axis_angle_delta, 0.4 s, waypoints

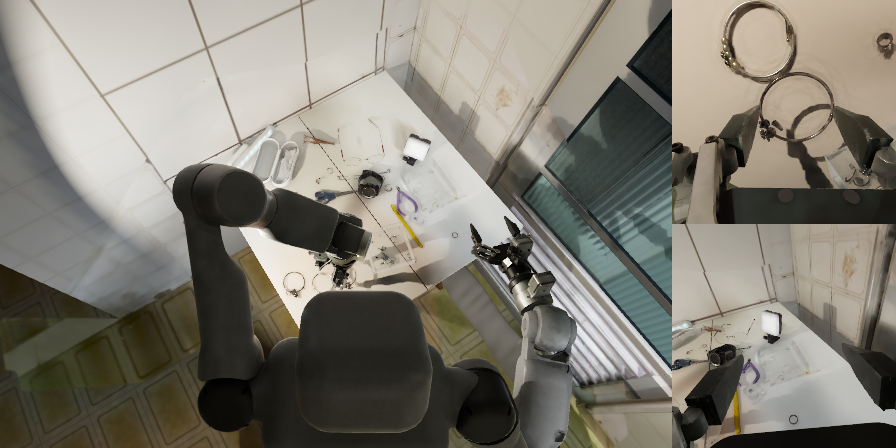R 425 -331 214, 93 26 -25, 27 -96 -2, 88. L 330 23 37, 0 0 -100, 95 -30 0, 65. Camera -39 25 1252, 39 2 -92, 3 -100 -1

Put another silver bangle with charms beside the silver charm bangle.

left position: -1.1 -2.1 -0.1; rotation: -0.03 0.00 -1.00 17.6; gripper: 2.4
